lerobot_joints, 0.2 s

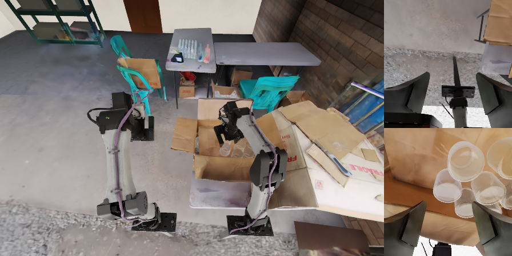R joints 13 111 105 -72 -1 -4, 371 -138 241, 20 8 -98, 31 -95 -1, 83. L joints 12 85 111 -87 5 9, 276 280 403, 50 2 -87, 4 -100 0, 87. Camera -93 44 958, 62 2 -79, 4 -100 0
{"right_j1.pos": 13.3, "right_j2.pos": 111.2, "right_j3.pos": 105.2, "right_j4.pos": -71.9, "right_j5.pos": -1.4, "right_j6.pos": -4.4, "right_grip.pos": 95, "left_j1.pos": 12.2, "left_j2.pos": 85.0, "left_j3.pos": 111.2, "left_j4.pos": -86.6, "left_j5.pos": 5.4, "left_j6.pos": 8.8, "left_grip.pos": 100}

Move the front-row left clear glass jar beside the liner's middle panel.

{"right_j1.pos": 13.9, "right_j2.pos": 111.7, "right_j3.pos": 104.8, "right_j4.pos": -72.2, "right_j5.pos": -0.6, "right_j6.pos": -3.6, "right_grip.pos": 94, "left_j1.pos": 12.2, "left_j2.pos": 85.0, "left_j3.pos": 111.2, "left_j4.pos": -86.6, "left_j5.pos": 5.4, "left_j6.pos": 8.8, "left_grip.pos": 100}
